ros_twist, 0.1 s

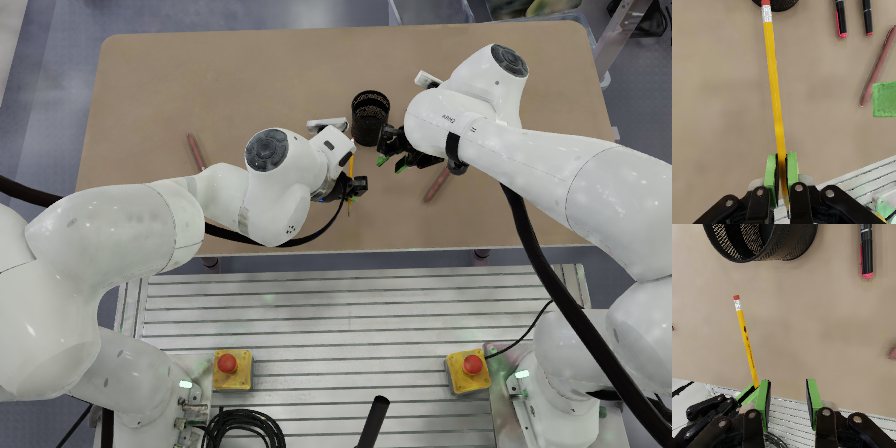R 390 -88 130, 2 46 -89, -18 -87 -45, 31. L 343 -4 86, 23 -36 -90, -8 -93 35, 6. Camera -178 18 1119, 41 0 -91, -3 -100 -2

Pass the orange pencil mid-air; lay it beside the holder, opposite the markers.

right_twist: {linear: {x: 0.036, y: -0.107, z: -0.012}, angular: {x: -0.17, y: 0.22, z: -0.11}}
right_gripper: {position: 0.032}
left_twist: {linear: {x: 0.097, y: 0.066, z: -0.028}, angular: {x: 0.42, y: -0.06, z: 0.18}}
left_gripper: {position: 0.000}
